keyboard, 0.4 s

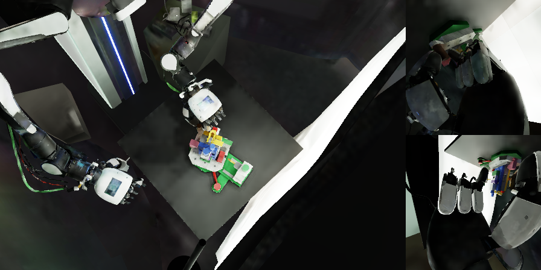R -223 1118 188, 52 61 60, -76 1 65, 55, tips 35 114 71, 39 35 78, 22 74 5, 36 74 -9, 47 74 -25. L -8 1185 368, -31 68 -66, 84 -13 -52, 14, tips 43 -92 73, 42 -49 75, 28 -73 16, 41 -70 3, 56 -67 -11. Camera 1244, 0 96 27, 100 0 0

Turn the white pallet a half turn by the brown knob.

R> z5 L> d17 w4 i2 e2 j4 x14
